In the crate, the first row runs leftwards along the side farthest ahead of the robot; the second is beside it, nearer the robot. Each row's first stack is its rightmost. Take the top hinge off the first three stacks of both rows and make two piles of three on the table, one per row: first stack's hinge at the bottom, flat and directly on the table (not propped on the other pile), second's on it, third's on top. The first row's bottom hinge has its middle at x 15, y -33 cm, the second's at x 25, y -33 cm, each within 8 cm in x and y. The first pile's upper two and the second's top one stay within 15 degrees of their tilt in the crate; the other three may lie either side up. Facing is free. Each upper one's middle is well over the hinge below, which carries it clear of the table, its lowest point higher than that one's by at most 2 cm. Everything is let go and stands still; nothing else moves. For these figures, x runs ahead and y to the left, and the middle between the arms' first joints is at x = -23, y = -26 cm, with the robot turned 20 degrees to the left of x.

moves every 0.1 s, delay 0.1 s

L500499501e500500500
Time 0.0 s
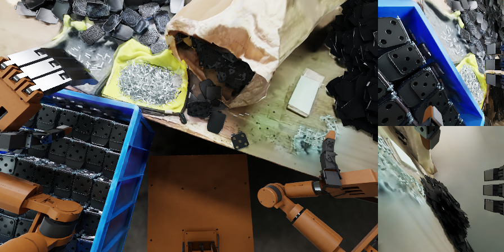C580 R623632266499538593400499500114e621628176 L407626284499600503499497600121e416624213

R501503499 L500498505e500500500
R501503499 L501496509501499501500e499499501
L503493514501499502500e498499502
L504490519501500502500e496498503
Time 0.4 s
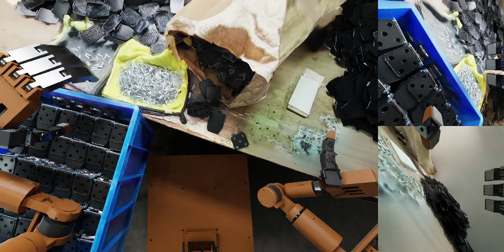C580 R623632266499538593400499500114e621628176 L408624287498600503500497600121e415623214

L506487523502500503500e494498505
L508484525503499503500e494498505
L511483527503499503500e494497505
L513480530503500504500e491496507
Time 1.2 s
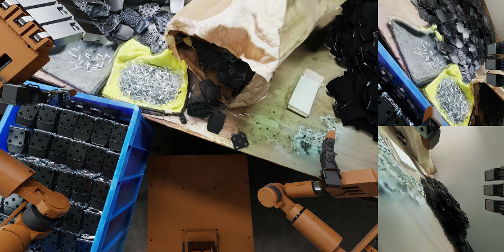C580 R623632266500538593400499500114e621628176 L421607311489599512502488599121e407620219

L529475529505500505500e485493508
L532475527505500505500e484492508
L534476524506499505500e483492507
L537478520507499505500e482492506
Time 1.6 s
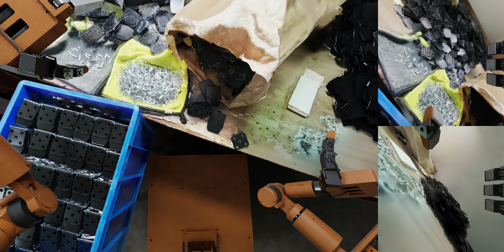C580 R623632266500538593400499500114e621628176 L434597322482597518504482598121e400617222

L539481516507500505500e481490506
L539483513507500505500e480489507
L539486508507500504500e479488506
L539490504507500504500e477487505
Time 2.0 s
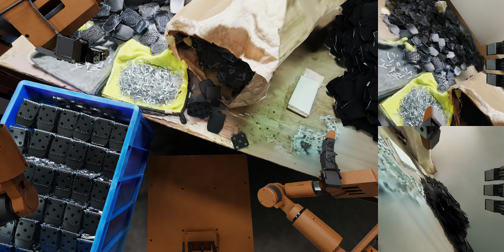C580 R623632266500538593400499500114e621628176 L449591327477594526506475597121e393613224

L539495499506500504500e477486505
L536499495507500503500e476485503
L533502491507501502500e475485502
L530506486506501502500e475483502
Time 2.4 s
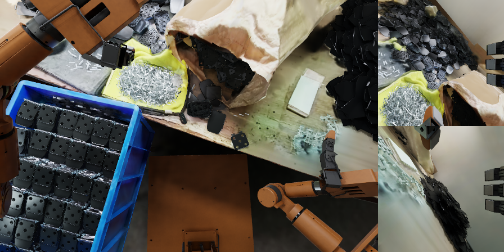C580 R623632266500538593400499500114e621628176 L467591326472590534509467594121e381606226

L526510483505501502500e474482501
L520513481505501501500e474481500
L515515478505500500500e474480498
L510517475504500500500e474479497
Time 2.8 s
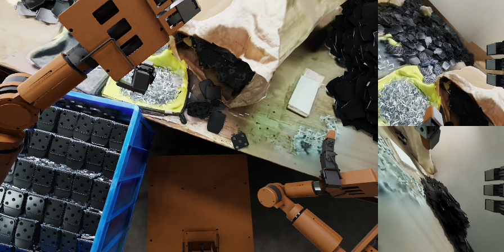C580 R623632266500538593400499500114e621628176 L477598317471588539510463592121e371598225

L505519474504500500500e475478496
L500519472e475477495
L493518473504500500500e476476495
L486520471505499500500e472468495
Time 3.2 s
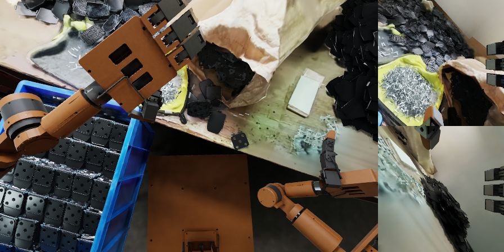C580 R623632266500538593400499500114e621628176 L478605306474588539510462592121e362594220

L481523468504498500500e468457499
L479520469502498500500e467441513
L479518469499498497500e465424527
L474515466496496493500e463414534
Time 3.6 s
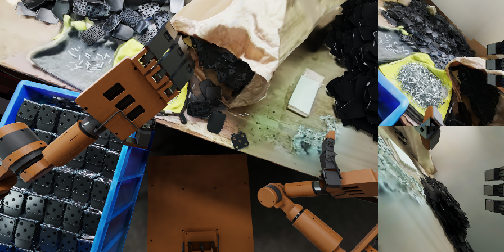C580 R623632266500538593400499500114e621628176 L474613292474586544513458590121e355590212

L457517472494491494500e466417528
L442520479495487497500e471431512
L446516480496488498500e478453497
L465504478498493497500e486474491
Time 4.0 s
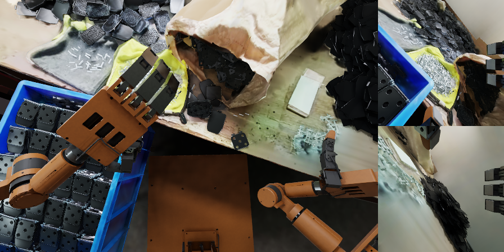C580 R623632266500538593400499500114e621628176 L458621281475590535500464593121e345570215

L475499479499496496500e489481490
L477499479498496496500e490483490
L478497482499496497500e492485490
L480496483499496497500e493486491
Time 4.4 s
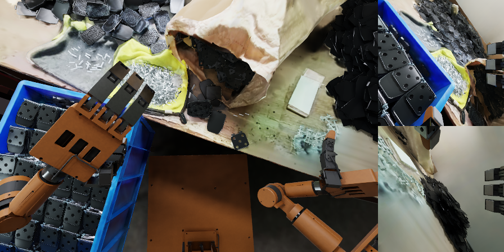C580 R623632266500538593400499500114e621628176 L447621272477592531493467594121e341561211

L482495485500496497500e494488493
L485495487500496497500e496490494
L488495490499497497500e496492494
L491495492e497493495
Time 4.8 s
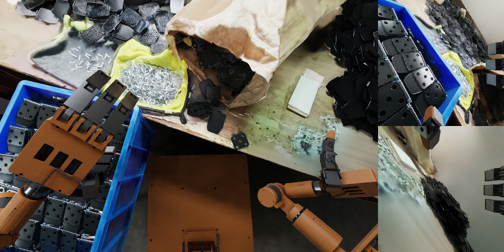C580 R623632266500538593400499500114e621628176 L441621267478593528487469594121e339557208

L494496494501498499500e498495497
L498496497e500499499
L501497498e500499500
L502497499
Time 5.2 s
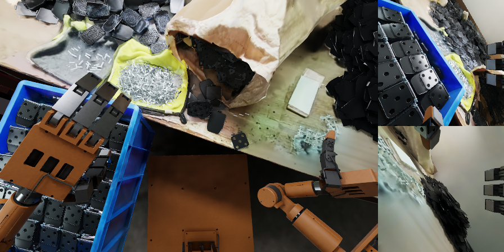C580 R623632266500538593400499500114e621628176 L438620265479594528484469594121e338555207

L502497500
L502497500
L502497500
L502497500
L502497500
L502497500
L502497500
L502498500
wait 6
L496508494498499503471
L491516488496498506471
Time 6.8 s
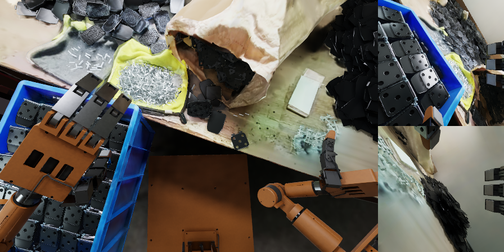C580 R623632266500538593400499500114e621628176 L438620265479594528484468594103e338556207

L490524486495498507490
L492527488495498507481
L496525493497499504505
L499520498
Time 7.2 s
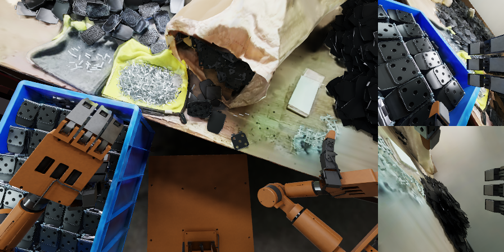C580 R623632266500538593400499500114e621628176 L435630259469593521485473595074e338558207

L500514500
L501511499e505505511
L500507498e504503510
L499503498
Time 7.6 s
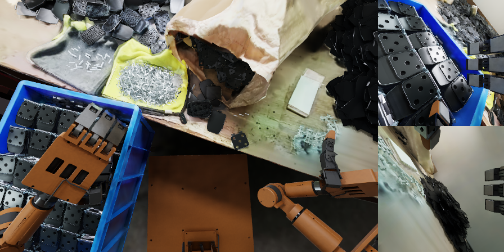C580 R623632266500538593400499500114e621628176 L436634259470593522485473595075e340562210

L498503495
L497503491
L497503490
L497502490
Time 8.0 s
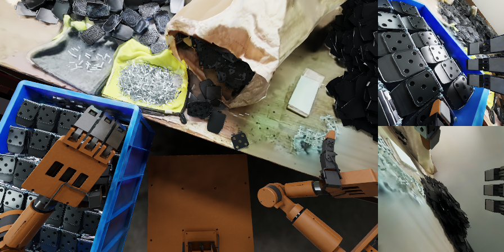C580 R623632266500538593400499500114e621628176 L435635256470593522484472595075e340562210

L497501490
L497500491
L498494495e500494503
L499489499e499490503
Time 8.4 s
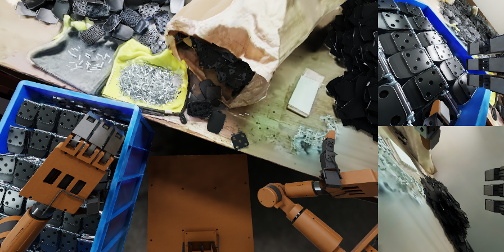C580 R623632266500538593400499500114e621628176 L433636253469593521485473595075e340562210

L504490513498499503506
L507495525495497506506
L508496528495497507506
L508497525495497507507
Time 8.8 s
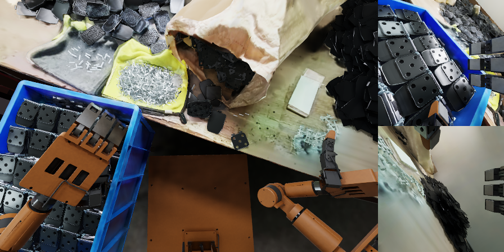C580 R623632266500538593400499500114e621628176 L435633261461591515484477596085e340559212

L506498514497498504500
L502500503
hold
hold
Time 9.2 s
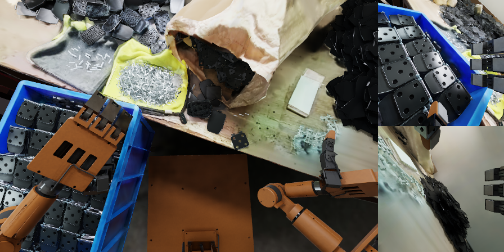C580 R623632266500538593400499500114e621628176 L436632265458590513482478596085e341560214

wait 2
L500505500498500500500
L500510499497500500500
L500511500
L500509502
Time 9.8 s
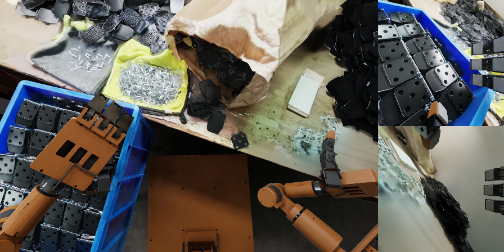C580 R623632266500538593400499500114e621628176 L436635264458590510483481597085e342560215

L501507503
L501505505
L501503504
L500502502
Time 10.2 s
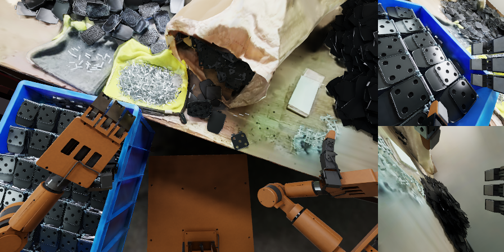C580 R623632266500538593400499500114e621628176 L437637266458590510483481597085e342562216

hold
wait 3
L500501500500500500482
L500501500500500500482
hold
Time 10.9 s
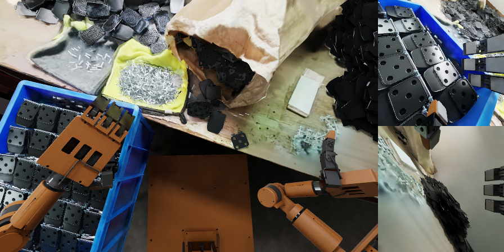C580 R623632266500538593400499500114e621628176 L437637266459591510482481597068e342562216

hold
hold
hold
hold
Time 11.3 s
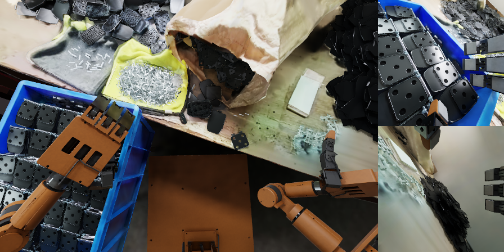C580 R623632266500538593400499500114e621628176 L437637266459591510483481597067e342562216

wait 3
L500497500
L500495500
L498491500
L497487501
L493476502503502496500
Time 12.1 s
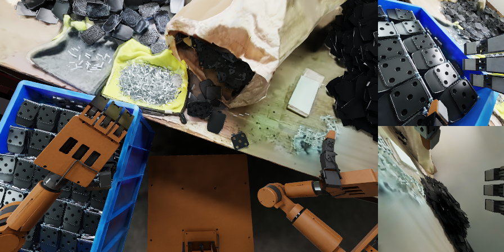C580 R623632266500538593400499500114e621628176 L436634266458590510483481597067e341558213

L490468503505503492500
L491467503507508492500
L495470502507513492500
L496483502505508497500e492484473
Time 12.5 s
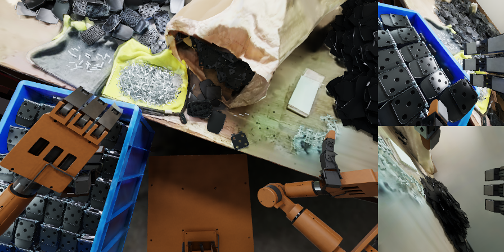C580 R623632266500538593400499500114e621628176 L434621266473594520491477597067e336548204

L497494503503502501500e497499486
hold
hold
hold
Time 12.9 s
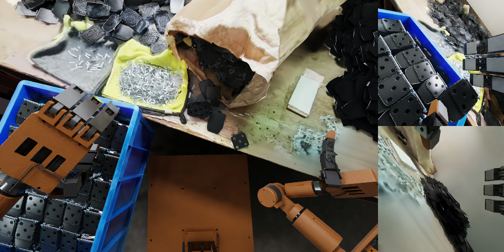C580 R623632266500538593400499500114e621628176 L432620267472593523493474596067e335545200

hold
L513500502500502501500
L526500504500505502500
L540501504499509502500
L546502506500510503500e512525527
L555502505500511504500e517532531
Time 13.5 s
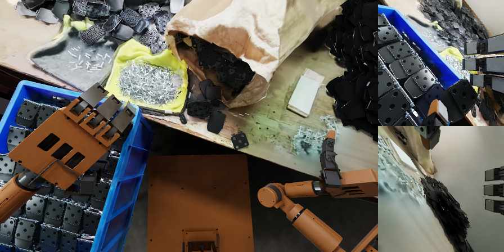C580 R623632266500538593400499500114e621628176 L447620270471592527504473596067e339552211

L560504503499511504500
L563506500498510503500
L563507498498509503500
L563510494496507503500
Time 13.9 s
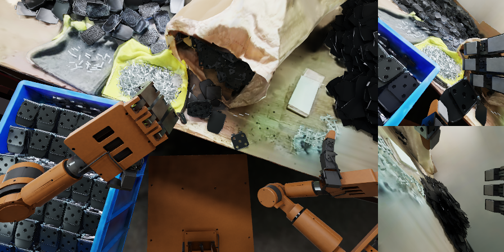C580 R623632266500538593400499500114e621628176 L472622271469590531520475595067e352565227

L563511491496506503500
L563513487496504502500
L561514485497503502500e562532530
L560516482496501502500e564530523
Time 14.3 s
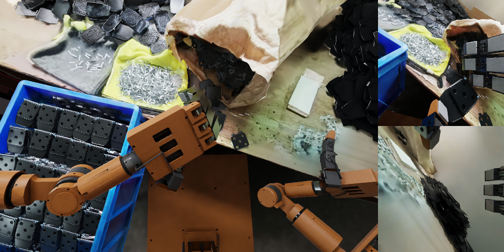C580 R623632266500538593400499500114e621628176 L498627268467589530527479594067e374578242

L560516481496500502500
L560516481496500502500
L560516481496501502500
L559516481497501502500
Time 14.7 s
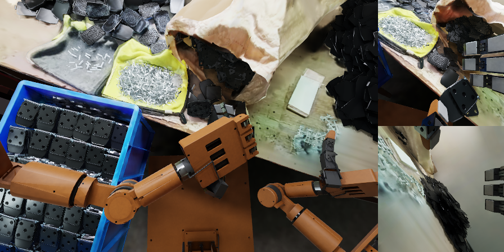C580 R623632266500538593400499500114e621628176 L523634262464590525528484595067e401589248

L559515482497500501500
L560514483498499501500
L560514483499499501500
L556513486499498500500
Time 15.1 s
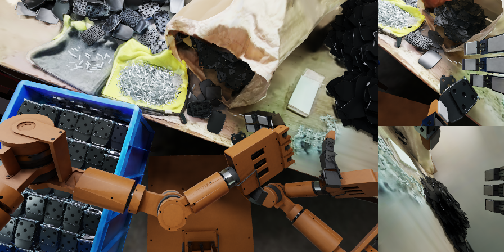C580 R623632266500538593400499500114e621628176 L547641256462589523527487595067e426595244

L552514491
L541514502
L532514510e524510477
L519515510e513513479
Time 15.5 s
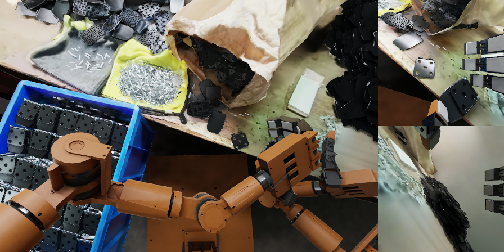C580 R623632266500538593400499500114e621628176 L565647257461590522526488596067e442599236

L509516505
L503511503
L501507501
L500503500500499500525e500508491
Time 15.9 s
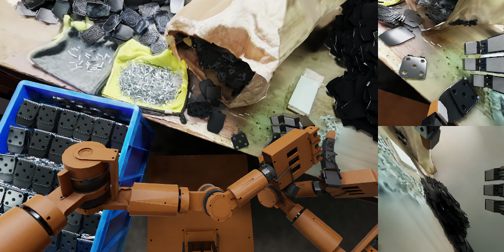C580 R623632266500538593400499500114e621628176 L568651259462590522526488596067e445602232

L500501500500499500525e500507492
L500502499499500500508
hold
hold
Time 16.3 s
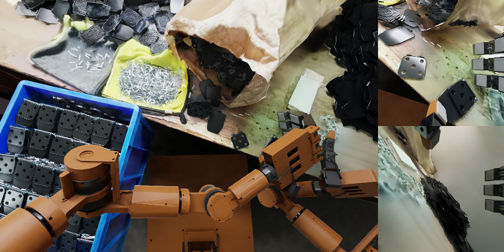C580 R623632266500538593400499500114e621628176 L568651259462590522525487596090e444603230

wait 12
L497491498
L496481497
L482481497
L468483497500501500500e469505510
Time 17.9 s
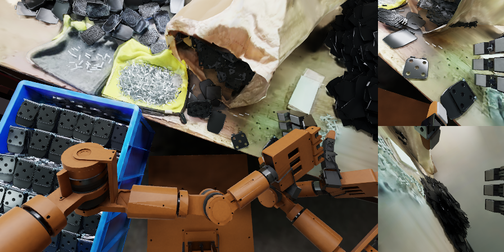C580 R623632266500538593400499500114e621628176 L565646257462590521526488596090e439603233

L452488501e454506513
L444490501500501500500
L439490506501502500500
L438488509502501499500
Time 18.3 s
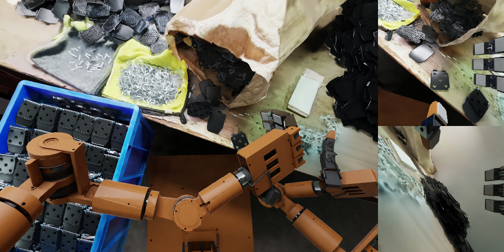C580 R623632266500538593400499500114e621628176 L546641257462590523528487595090e423603237

L438486513503500498496
L439485515504500498500
L439485516504500498500
L439485516504500498500e434474498
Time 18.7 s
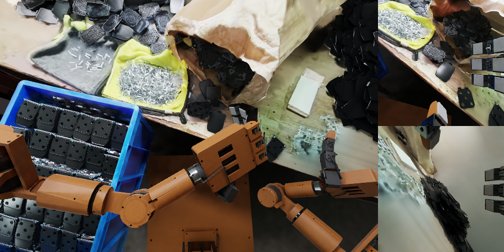C580 R623632266500538593400499500114e621628176 L517635262465590527528482594085e393597239

L438485516504499498495e434470492
L438484516505498499495
L437487512504497498500
L437489509503496498500
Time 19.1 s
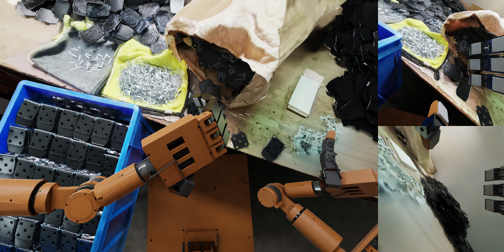C580 R623632266500538593400499500114e621628176 L492628267468590530525477594079e366585232

L435491507503495499500e445462465
L435492503503494498500e451454466
L434493501504492498500
L435495498503490498500
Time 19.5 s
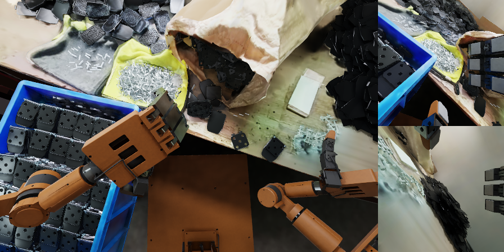C580 R623632266500538593400499500114e621628176 L465625267469590529515474595079e346569216

L437497495501490497496
L438498493500489497500e478458462
L445499493500490498500e485464468
L452498493500491498500
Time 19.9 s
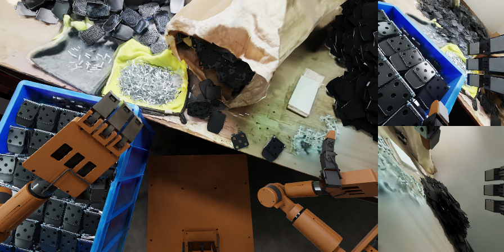C580 R623632266500538593400499500114e621628176 L440624263470592524499474597074e336554200

L462499495500493499500
L470500496500495499500
L485500498
L495500500
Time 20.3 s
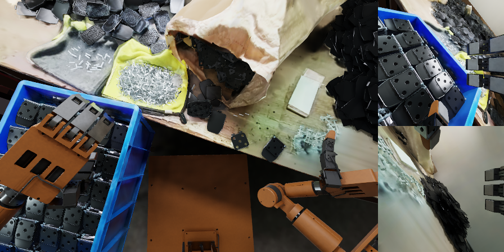C580 R623632266500538593400499500114e621628176 L428624261469593522491474596074e334546192

hold
hold
L494506502
L488513504
L486518505
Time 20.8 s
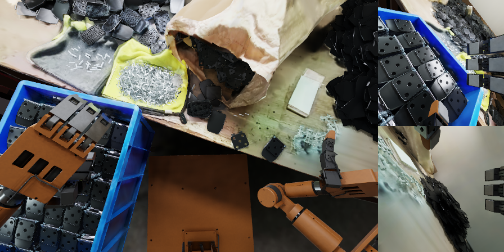C580 R623632266500538593400499500114e621628176 L426626263469593522491474596074e334546192

L487519505499500500500
L492517503
L496514501
L500512500
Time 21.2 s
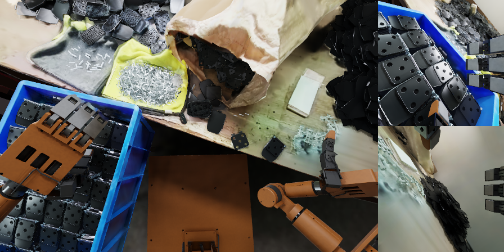C580 R623632266500538593400499500114e621628176 L422633264470593521491475596074e334548194

L500510500
L500507498
L499504497
L497504494e501498505
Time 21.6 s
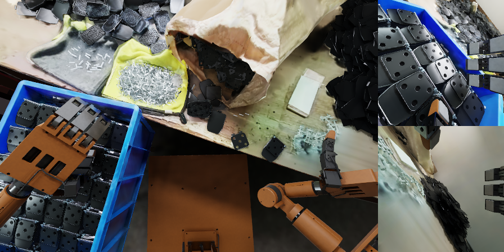C580 R623632266500538593400499500114e621628176 L422635263471593522491475596074e335550196

L496504491e500497504
L497502491
L497502490
L497501490
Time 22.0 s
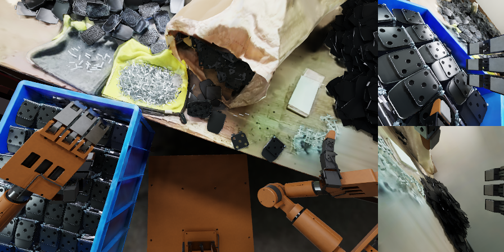C580 R623632266500538593400499500114e621628176 L421636260470593522491475596074e335550196

L496500491
L498495495
L499489499
L503490512497497505507
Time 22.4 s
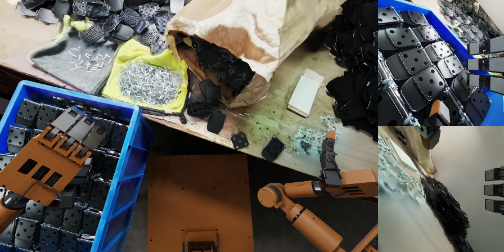C580 R623632266500538593400499500114e621628176 L420635257469593521491475596075e334548195

L507493525494494509507
L509495528493493509506
L509496526493493509506
L506498514496496504500
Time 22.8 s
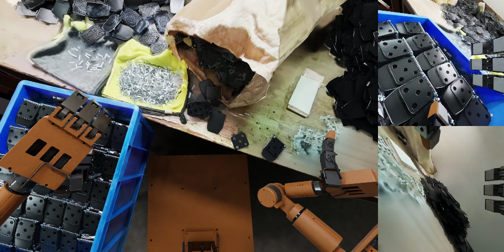C580 R623632266500538593400499500114e621628176 L422632268454588510485481597084e334548195

L504500501
hold
hold
hold
